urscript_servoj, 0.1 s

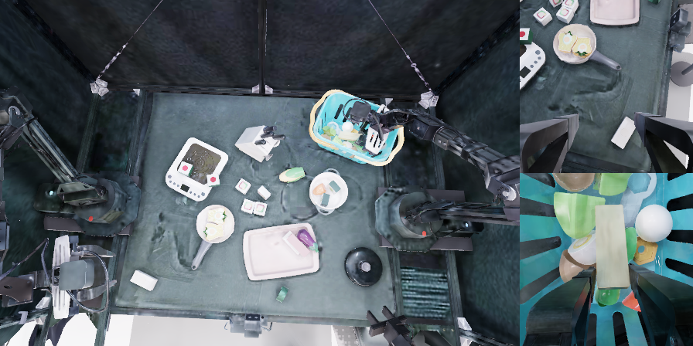R joints -69 -12 51 23 39 -63, 244 -316 68, 13 31 -94, 93 -38 0, 26. L joints -78 -27 30 32 88 -92, -181 315 254, 13 -52 -85, -98 -21 -2, 51. Camera -141 -20 935, 28 2 -96, 5 -100 0
servoj([-1.1991, -0.2063, 0.8865, 0.4090, 0.6740, -1.0997]) # right
rq_move(130) # right
servoj([-1.3545, -0.4743, 0.5300, 0.5566, 1.5332, -1.5977]) # left
rq_move(7) # left

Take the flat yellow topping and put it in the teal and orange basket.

servoj([-1.1999, -0.2049, 0.8853, 0.4074, 0.6792, -1.0968]) # right
rq_move(67) # right
rq_move(2) # left
